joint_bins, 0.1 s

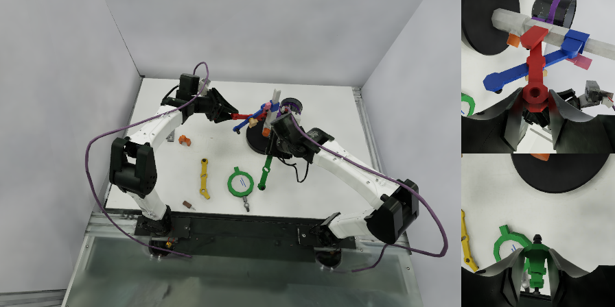R joints 42 81 69 -45 12 44, 264 -86 171, 55 19 -82, -2 -97 -24, 28. L joints -15 97 77 -20 41 -61, 383 67 230, 40 -78 -48, 22 -43 88, 29. Camera -159 42 930, 47 3 -88, 6 -100 0

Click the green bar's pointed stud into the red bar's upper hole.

132 129 127 137 135 130 0 130 134 136 121 133 135 0
